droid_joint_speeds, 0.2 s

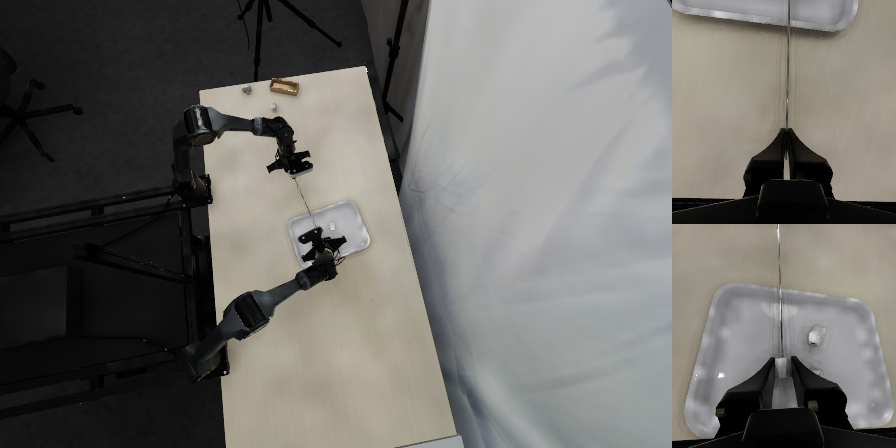R joints 24 141 -107 40 55 -104, 434 16 35, 0 55 -84, 96 23 15, 20. L joints 7 114 -74 -22 56 98, 367 291 46, 5 -31 -95, -97 -24 3, 2. Camera 432 -265 1200, 5 28 -96, 98 -18 0

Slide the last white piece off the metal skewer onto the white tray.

[-0.24, -0.04, 0.09, 0.02, 0.09, -0.24, 0.90, 0.00, 0.00, 0.00, 0.00, 0.00, 0.00, 1.00]
